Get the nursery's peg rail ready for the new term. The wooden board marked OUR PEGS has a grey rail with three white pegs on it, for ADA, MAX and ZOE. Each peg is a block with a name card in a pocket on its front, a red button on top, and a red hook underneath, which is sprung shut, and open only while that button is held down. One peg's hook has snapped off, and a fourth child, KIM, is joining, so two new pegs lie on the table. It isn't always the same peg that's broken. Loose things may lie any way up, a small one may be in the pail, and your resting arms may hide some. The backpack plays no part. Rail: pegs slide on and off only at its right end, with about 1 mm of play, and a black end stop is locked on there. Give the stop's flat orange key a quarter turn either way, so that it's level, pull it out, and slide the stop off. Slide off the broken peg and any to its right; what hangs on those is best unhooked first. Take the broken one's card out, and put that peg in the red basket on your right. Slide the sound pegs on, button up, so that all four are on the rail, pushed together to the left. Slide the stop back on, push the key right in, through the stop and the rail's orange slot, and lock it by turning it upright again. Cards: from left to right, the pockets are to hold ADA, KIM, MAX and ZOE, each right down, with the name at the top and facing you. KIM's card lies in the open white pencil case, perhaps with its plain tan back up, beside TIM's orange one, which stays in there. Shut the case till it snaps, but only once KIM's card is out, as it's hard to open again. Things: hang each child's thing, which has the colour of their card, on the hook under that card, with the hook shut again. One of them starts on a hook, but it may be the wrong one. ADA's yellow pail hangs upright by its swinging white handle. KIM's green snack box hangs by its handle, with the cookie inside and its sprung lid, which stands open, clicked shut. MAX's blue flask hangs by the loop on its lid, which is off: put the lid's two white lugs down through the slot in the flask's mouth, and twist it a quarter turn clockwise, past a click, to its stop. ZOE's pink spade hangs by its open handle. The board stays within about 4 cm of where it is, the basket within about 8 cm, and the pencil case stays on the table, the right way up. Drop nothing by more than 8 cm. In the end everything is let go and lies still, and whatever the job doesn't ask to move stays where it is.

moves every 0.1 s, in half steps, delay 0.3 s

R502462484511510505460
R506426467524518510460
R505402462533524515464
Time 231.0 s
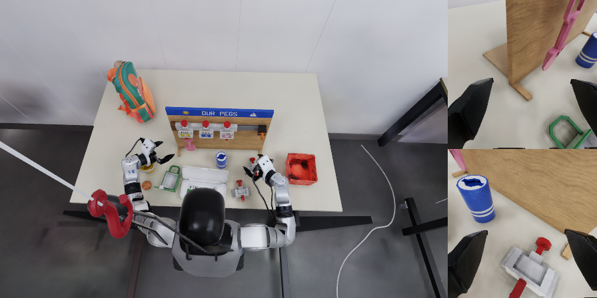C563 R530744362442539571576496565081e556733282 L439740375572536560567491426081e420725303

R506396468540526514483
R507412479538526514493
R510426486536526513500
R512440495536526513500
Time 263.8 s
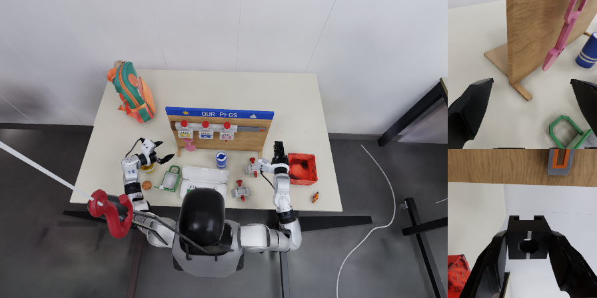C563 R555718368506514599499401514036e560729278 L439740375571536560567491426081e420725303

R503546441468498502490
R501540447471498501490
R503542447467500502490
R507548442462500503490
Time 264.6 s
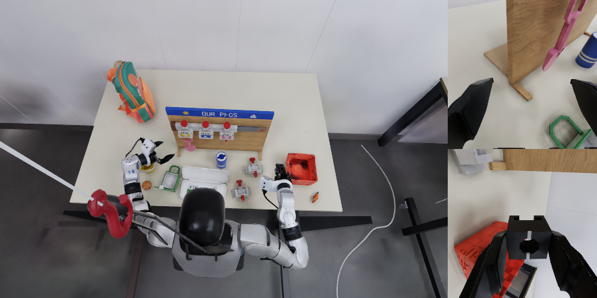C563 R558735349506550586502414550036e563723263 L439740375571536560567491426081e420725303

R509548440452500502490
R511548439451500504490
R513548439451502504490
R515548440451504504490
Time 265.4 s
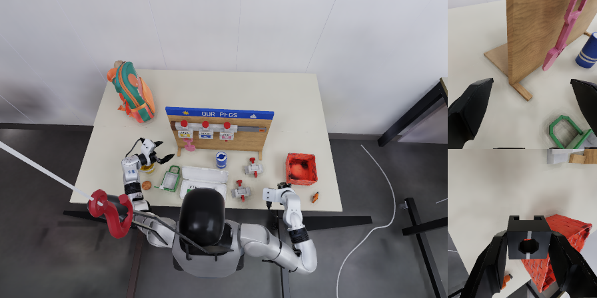C563 R562749330504587549503451587036e566714261 L439740375571536560567491426081e420725303

R517526459447504505490
R518522463447504505490e516442550
R517518467447504505490e512434557
R511528474461506507490
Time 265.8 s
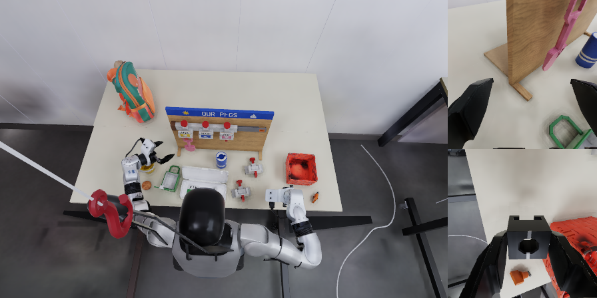C563 R564753325503596527503473596036e569709266 L439740375571536560567491426081e420725303

R503536480478508507490
R503540480488506505490
R503530486493504502490
R504526491496504501490e500492506
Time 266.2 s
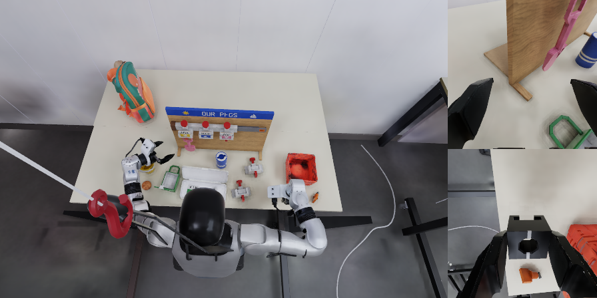C563 R566756322502600503503497600036e571701274 L439740375571536560567491426081e420725303

R506522493e500490508
R506522491494502500490
R504522493495504503490
R504516493
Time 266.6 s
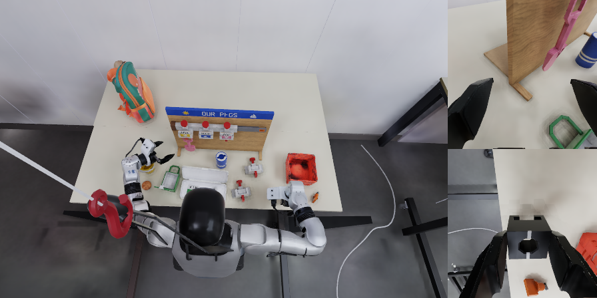C563 R566760322502600502503498600036e571702275 L439740375571536560567491426081e420725303

R504510491
R504506493
R504504493
R506506493
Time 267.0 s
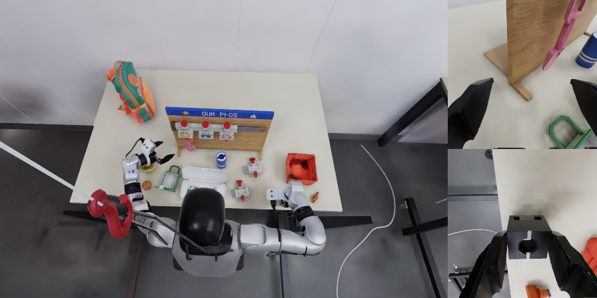C563 R566762321500600501504499600036e571702276 L439740375571536560567491426081e420725303

R506504493
R503504495
R501502496
hold
hold
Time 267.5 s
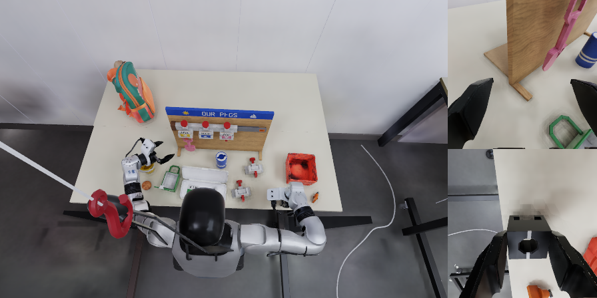C563 R566762321500600500505500600036e571702275 L439740375571536560567491426081e420725303

R502506500
R500510500
R502512500
R502512500
R502514500
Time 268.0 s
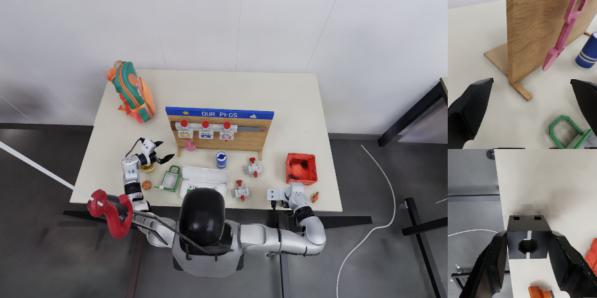C563 R566763321500600500506500600036e571702275 L439740375571536560567491426081e420725303

R500514500
R500500500
R500500500
hold
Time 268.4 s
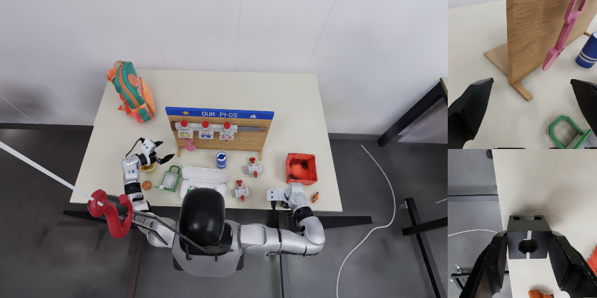C563 R566764321500600500505500600036e570703276 L439740375571536560567491426081e420725303

hold
R498500500500500500514
R498500500500500500514
R498500500500500500512
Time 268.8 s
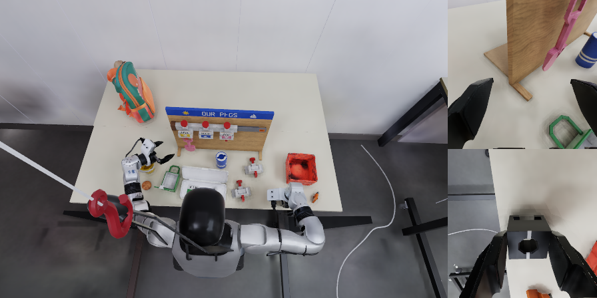C563 R567764321501600500505500600036e570704276 L439740375571536560567491426081e420725303

hold
hold
hold
hold
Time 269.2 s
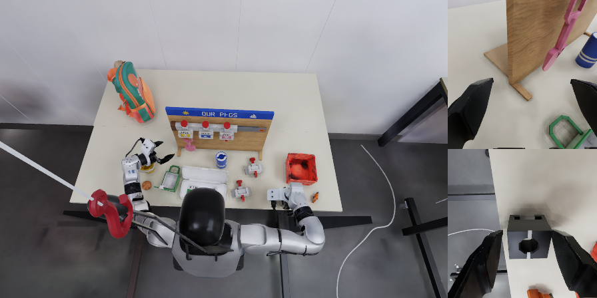C563 R567764321501600500505500600048e570703276 L439740375572536560567491426081e420725303

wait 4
R498468500
R498436501501502502500
R480422515514508512517
R460424535528514521517
R449434547536518528510
R450442549536520528500
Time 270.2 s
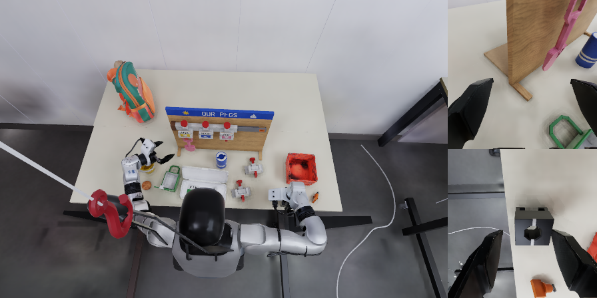C563 R567757320500600499508501600055e571700274 L439740375571536560567491426081e420725303

R452452543534520527500e500514485
R453456540534520527500e499516487
R453458540534522529500
R453458540534522529500
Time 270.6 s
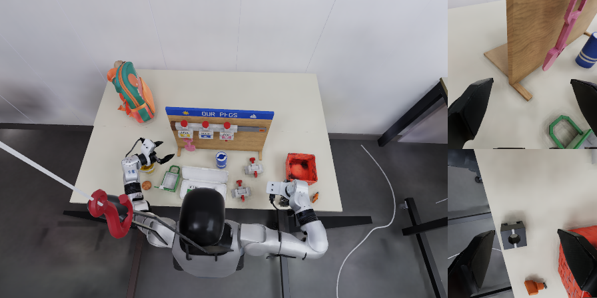C563 R558748327485597519520484597065e570701271 L439740375571536560567491426081e420725303

R455460538532522527500
R456462536532522527500
R456464536530522526500
R454466536530522528500
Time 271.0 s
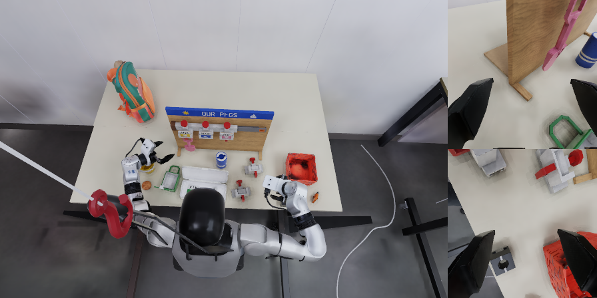C563 R550741334473587540536471588065e570705270 L439740375571536560567491426081e420725303

R454470534530522528500
R455476532528520528500
R455478530529520526500
R455476530529520526500
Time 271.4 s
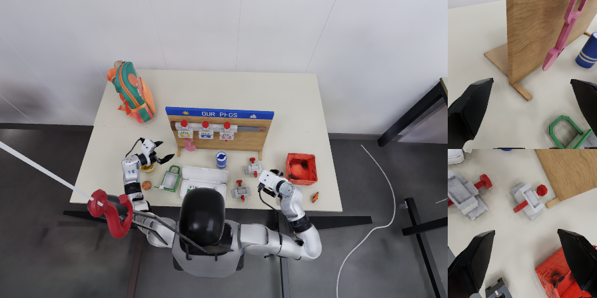C563 R542735340465572560553462576065e568713271 L439740375571536560567491426081e420725303

R455476530529520526500
R455476532527520525500
R453478529527520525500
R453478529529520526500e463544524
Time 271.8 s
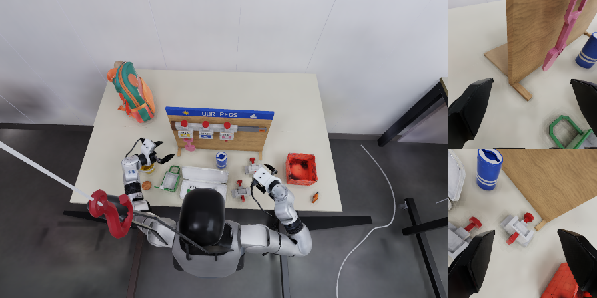C563 R534730346463553577569460560065e564723275 L439740375571536560567491426081e420725303

R451480529529520526500e467534514
R445474529530516526500
R441470530532516529500
R445472529532516527500
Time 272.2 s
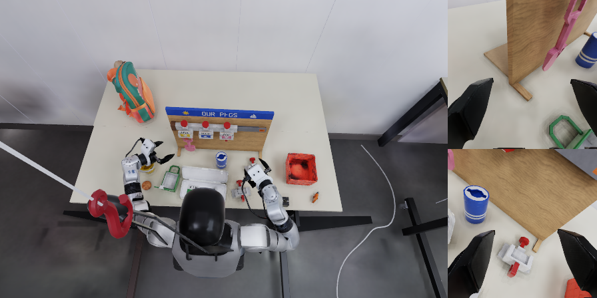C563 R528726352468536588581463545065e558731279 L439740375571536560567491426081e420725303

R449472530535520525500
R451474531533520525500
R447472532534518527500
R445472529535518525500
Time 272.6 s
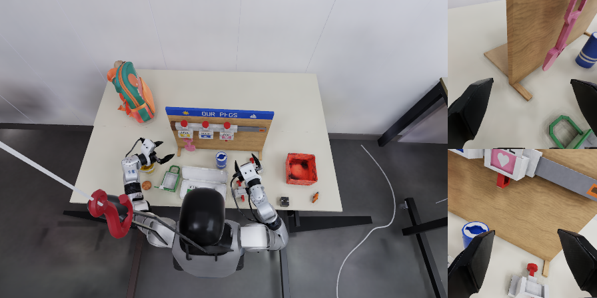C563 R519722358476512596592472526065e549738282 L439740375571536560567491426081e420725303

R459480516525510517500
R462480513523508514500
R464478513523508516500
R459478514524510519500
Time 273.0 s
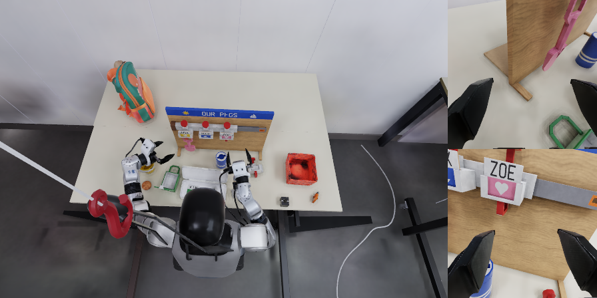C563 R513720364488493599598483511065e539743284 L439740375571536560567491426081e420725303

R467480506518504511500
R470482503516502508500
R470480503514502510500
R468480504516502510500
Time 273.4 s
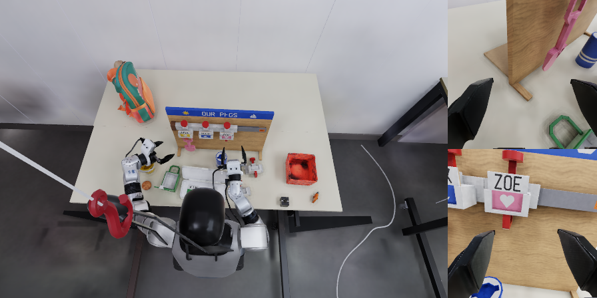C563 R509718367496483599599490502065e534744286 L439740375571536560567491426081e420725303

R468480502516502510500
R470480503516502510500
R468478502516502510500
R471480499513500507500
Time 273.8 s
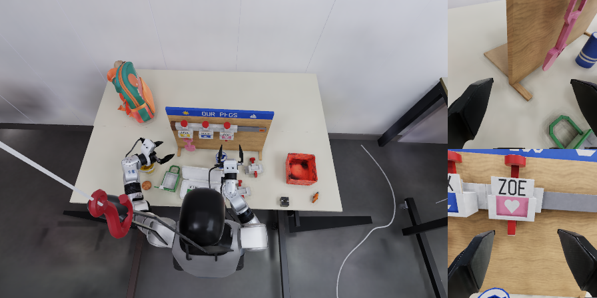C563 R507718368501478597600494498065e530744287 L439740375571536560567491426081e420725303

R474482496509496504500
R479482493508496502500
R479480493508494502500
R479480493508494502500
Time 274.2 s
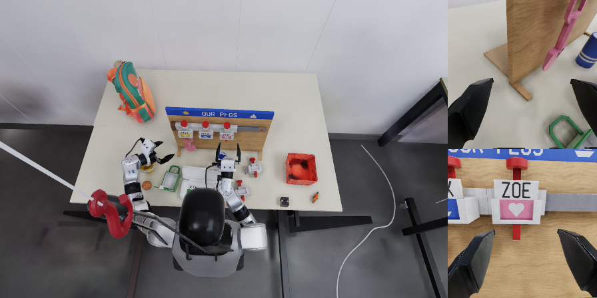C563 R506718370505474596600498494065e527744288 L439740375571536560567491426081e420725303

R479480493508494502500
R483484494506496501500
R489490495
R495492497
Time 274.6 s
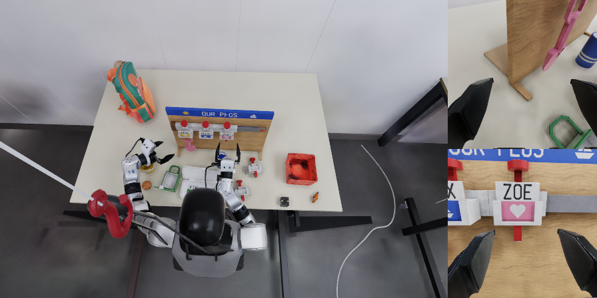C563 R505717369504472596600498495065e527744289 L439740375571536560567491426081e420725303

R499496498
hold
hold
hold
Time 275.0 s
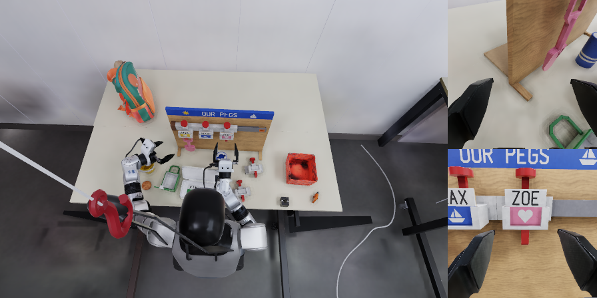C563 R503715369503471596600499496065e526744289 L439740375571536560567491426081e420725303

hold
R501492521500500500506
R500484539502500500506
R504484557
R509494562
R523500539496512501492
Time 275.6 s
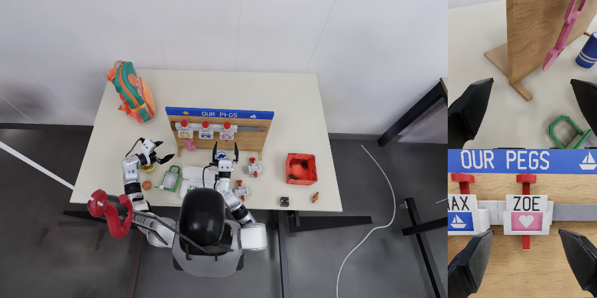C563 R503713370503469595600499496069e526744290 L439740375571536560567491426081e420725303

R538508514496520501492
R562510499498518501495
R581506498498510500500
R570502499
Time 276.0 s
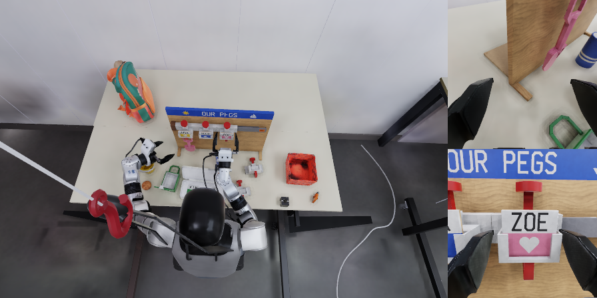C563 R505711378507469595600499492064e525741297 L439740375571536560567491426081e420725303

R570500499
R574500500
R570502499
R572498500
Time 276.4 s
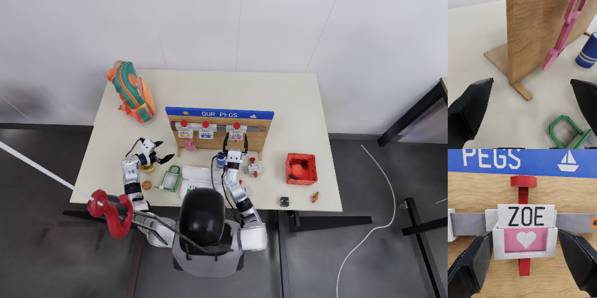C563 R515711377511469594599498488063e529742295 L439740375571536560567491426081e420725303

R575498498
R571498497
R565498498501502502500
R558496498
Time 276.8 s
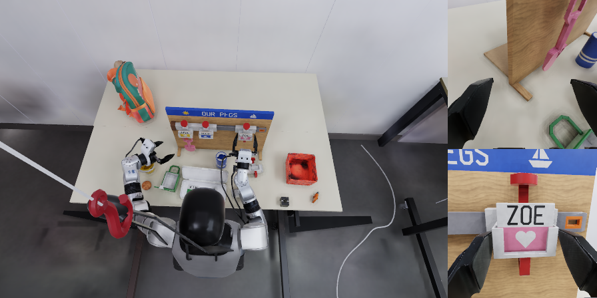C563 R527712377510470595599498489063e535742292 L439740375571536560567491426081e420725303

R558498498
R549502500
R543502501
R539504500
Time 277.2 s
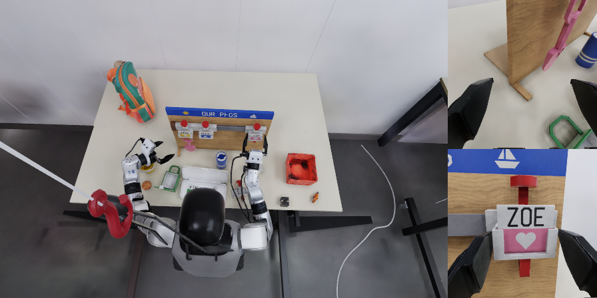C563 R535711376510469594599499489063e539741290 L439740375571536560567491426081e420725303

R537504499
R535502501
R533502500
R522502503498494500500
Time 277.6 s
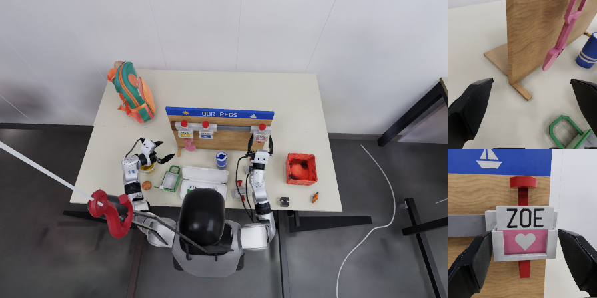C563 R539711376510469595599499490063e541741289 L439740375571536560567491426081e420725303

R511502507498484500500
R509502506498488500460
R512502503500496502460
R514500502500502500460
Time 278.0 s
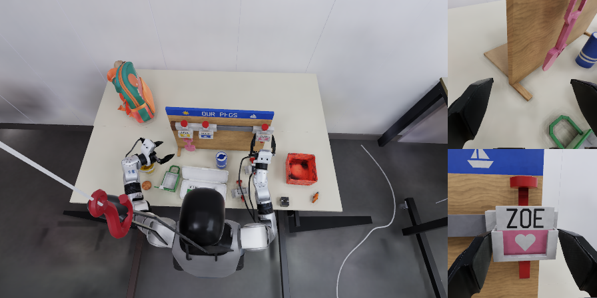C563 R541711377505469595600498494063e543740289 L439740375571536560567491426081e420725303

R514500502500502500460
R514500502498502500460
R514500502
R514500502
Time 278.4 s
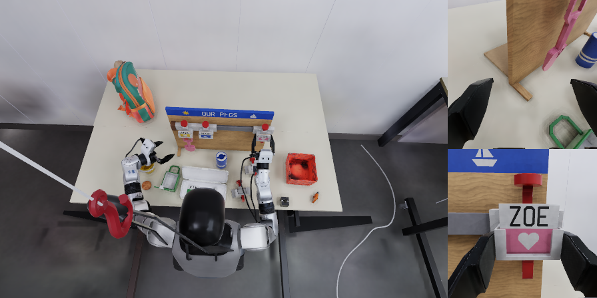C563 R541712377502469595600499497056e544740289 L439740375571536560567491426081e420725303

R514500502
R514500502
R514500502
R514500502
R514500502
R514500502
R516500500496504501490
R517498498494504500490
R521498499494504500490
R525498498
R523500498
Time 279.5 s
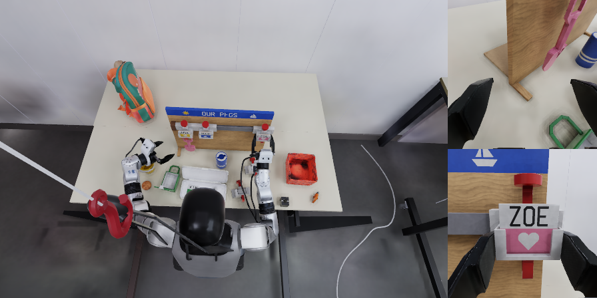C563 R541712377502471596600498497056e544740289 L439740375571536560567491426081e420725303

R525498498
R525498498
R523500498
R525500498
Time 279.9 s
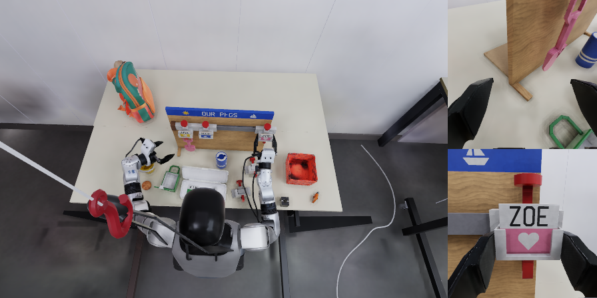C563 R543712377503472596600498496056e545739288 L439740375571536560567491426081e420725303

R527498499498502501490
R525498498
R525498498
R525498498
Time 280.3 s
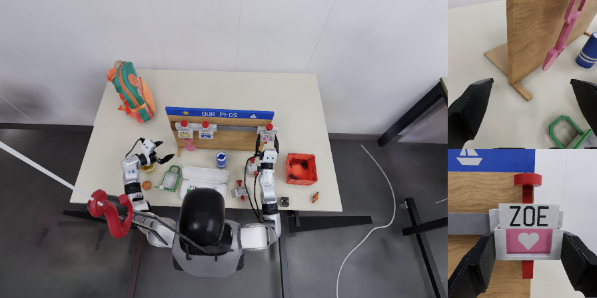C563 R546712377503472596600499496056e546739288 L439740375571536560567491426081e420725303

R523498498
R525498498
R527498499
R525498498
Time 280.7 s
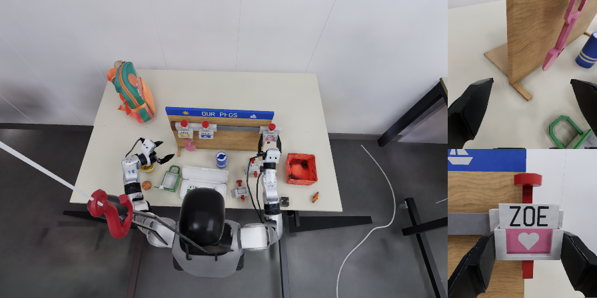C563 R547712377503473596600499496056e547738288 L439740375571536560567491426081e420725303

R527500499
R530498497500502500490
R528498497
R528498497
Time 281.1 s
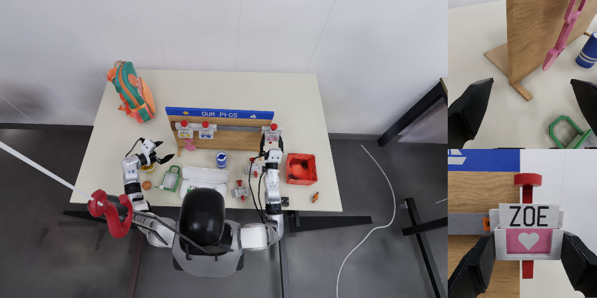C563 R549712377502473596600499497056e548738288 L439740375571536560567491426081e420725303

R527498499
R527498499
R521498497
R515498498
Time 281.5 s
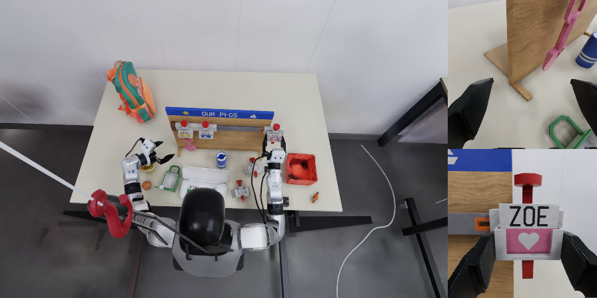C563 R552711377502474596600499497056e549737287 L439740375571536560567491426081e420725303

R513498497
R513496497
R513496497
R511496499
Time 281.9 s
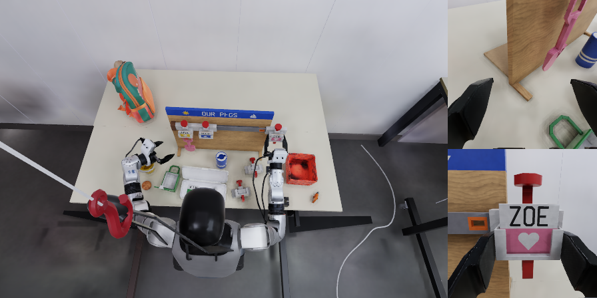C563 R553712377503474596600499497056e549737287 L439740375571536560567491426081e420725303

R506498500
hold
hold
hold
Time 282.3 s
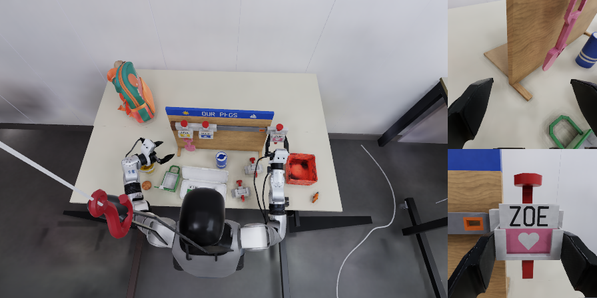C563 R555712377504474597600499496056e550737287 L439740375571536560567491426081e420725303

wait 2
R518498484498500500490
R539500469
R532508448489492493490
R513514441481484487490
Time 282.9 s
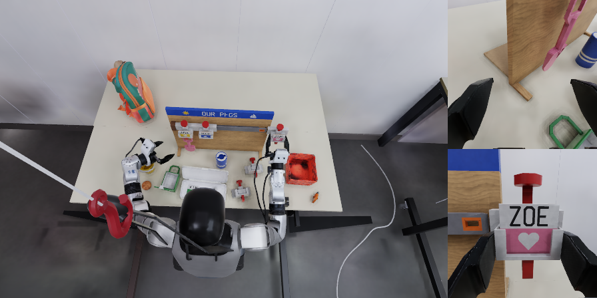C563 R555712376503474596600499496056e550737286 L439740375571536560567491426081e420725303

R493518445474478481490
R488522451472476480490
R486524457470476480490
R490526458470478480490
